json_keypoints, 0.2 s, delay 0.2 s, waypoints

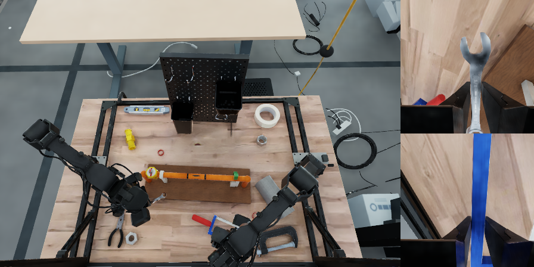R -287 -130 45, 1 -1 -100, 92 -38 1, 13. L -150 189 125, -9 -35 -93, 92 33 -21, 11. Camera -314 -31 1029, 45 2 -89, 0 -100 -3
{"right": {"points": [-288.2, -128.8, 164.6, -302.2, -123.8, 44.4, -271.7, -136.5, 44.9]}, "left": {"points": [-139.6, 230.7, 237.2, -135.6, 193.6, 122.0, -164.3, 183.5, 128.5]}}

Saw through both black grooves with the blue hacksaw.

{"right": {"points": [-288.3, -129.2, 163.9, -296.2, -126.5, 43.7, -277.6, -134.0, 44.0]}, "left": {"points": [-155.6, 200.1, 219.1, -150.3, 186.1, 99.6, -169.6, 181.1, 101.0]}}
